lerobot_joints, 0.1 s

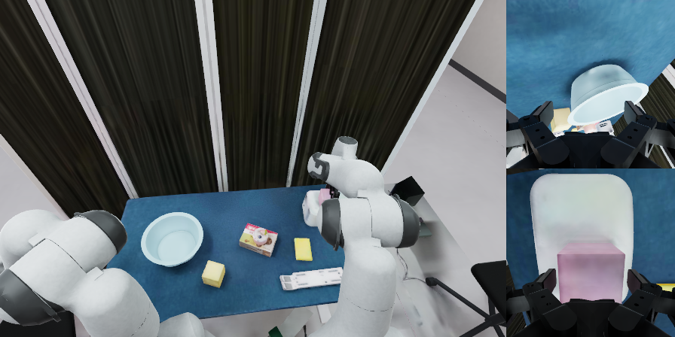R joints 4 27 -15 -103 8 127 32, 630 -361 153, -4 -1 -100, -100 3 4, 85. L joints 28 14 33 -130 -47 103 -49, 333 536 160, 35 -65 -68, 93 18 32, 85. Camera -111 20 1106, 69 -2 -72, -1 -100 2
{"right_j1.pos": 4.2, "right_j2.pos": 26.8, "right_j3.pos": -15.2, "right_j4.pos": -103.3, "right_j5.pos": 7.6, "right_j6.pos": 127.0, "right_j7.pos": 32.3, "right_grip.pos": 100, "left_j1.pos": 28.3, "left_j2.pos": 13.6, "left_j3.pos": 32.6, "left_j4.pos": -129.8, "left_j5.pos": -46.7, "left_j6.pos": 102.8, "left_j7.pos": -49.3, "left_grip.pos": 100}

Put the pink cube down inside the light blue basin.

{"right_j1.pos": 4.1, "right_j2.pos": 26.4, "right_j3.pos": -14.8, "right_j4.pos": -105.6, "right_j5.pos": 8.5, "right_j6.pos": 130.9, "right_j7.pos": 31.7, "right_grip.pos": 100, "left_j1.pos": 28.3, "left_j2.pos": 13.6, "left_j3.pos": 32.6, "left_j4.pos": -129.8, "left_j5.pos": -46.7, "left_j6.pos": 102.8, "left_j7.pos": -49.3, "left_grip.pos": 99}
